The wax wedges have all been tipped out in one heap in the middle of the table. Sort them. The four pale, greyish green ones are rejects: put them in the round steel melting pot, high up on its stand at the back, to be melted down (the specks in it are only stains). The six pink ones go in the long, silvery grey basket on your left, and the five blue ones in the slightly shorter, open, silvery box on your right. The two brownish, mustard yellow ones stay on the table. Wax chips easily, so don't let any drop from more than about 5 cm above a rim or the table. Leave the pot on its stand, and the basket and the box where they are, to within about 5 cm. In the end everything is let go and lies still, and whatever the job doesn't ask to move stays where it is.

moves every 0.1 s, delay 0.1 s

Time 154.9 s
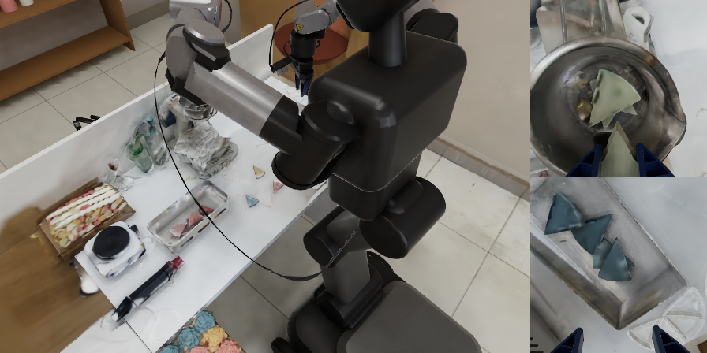C550 R534713529500600500470500595042e589615513 L448673483486597522579498562021e467598404

L492514502
L492516501
L493513501
L496508500499500500514
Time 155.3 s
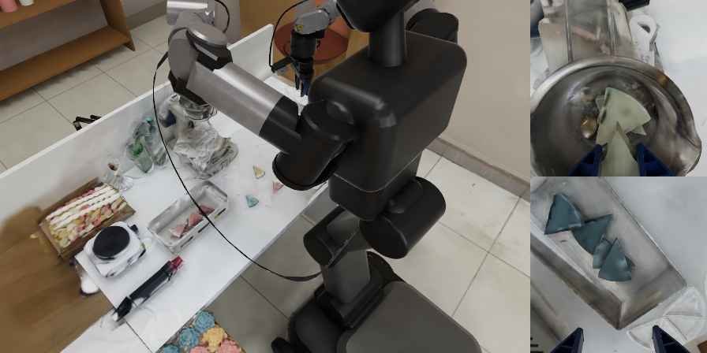C550 R534713529500600500470500595042e589615513 L446678484486597522579497562021e467600406

L499504499499500500511
L500503499499500500507
L500503499
L500503498
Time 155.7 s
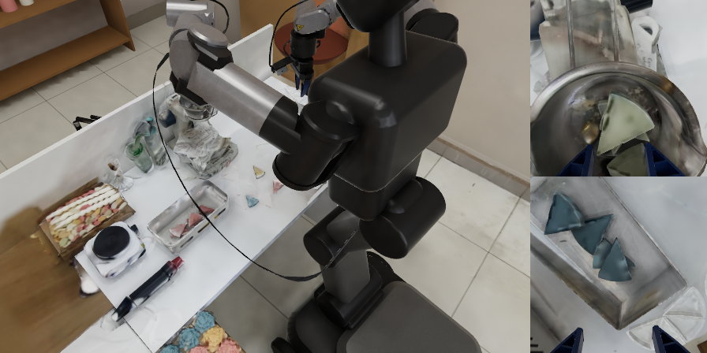C550 R534713529500600500470500595042e589615513 L445678484486597521579498562031e468601407

L500503498
L505493496
L511483493
L520471490
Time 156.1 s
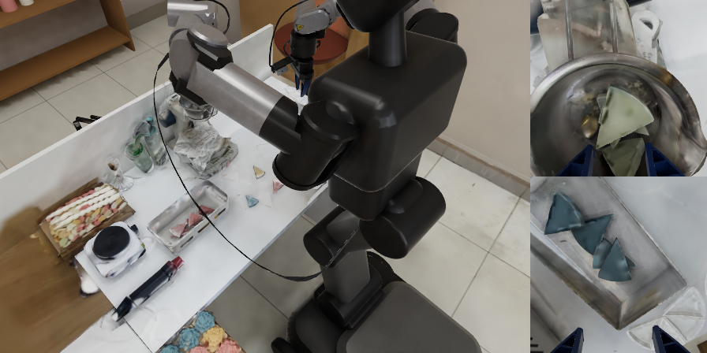C550 R534713529500600500470500595042e589615513 L448676482486597520579498562031e467598405

L528467487
L532463485
L532463485
L530464486
